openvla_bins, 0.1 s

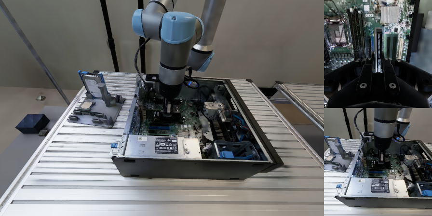R 17 27 491, -7 71 70, -3 70 -71, 14. Camera 497, 7 -70 -72

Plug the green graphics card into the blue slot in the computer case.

128 130 130 128 128 128 0
